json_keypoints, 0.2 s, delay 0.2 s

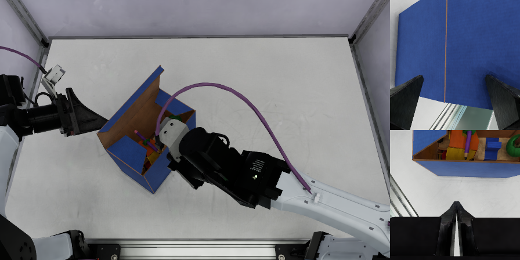R 190 39 206, 40 64 -66, 84 -54 -1, 0. L 294 232 230, 42 -83 -35, -34 -51 79, 87. Camera -25 -3 869, 42 1 -91, 0 -100 -1
{"right": {"points": [142.2, -37.3, 284.6, 182.1, 44.6, 205.8, 198.9, 33.7, 205.5]}, "left": {"points": [243.0, 332.4, 272.6, 275.4, 205.0, 272.4, 311.9, 259.5, 187.6]}}

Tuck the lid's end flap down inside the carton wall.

{"right": {"points": [144.5, -37.2, 299.2, 188.5, 49.3, 227.8, 205.3, 38.4, 227.8]}, "left": {"points": [230.6, 296.9, 279.6, 255.9, 168.6, 265.1, 297.6, 230.7, 187.7]}}
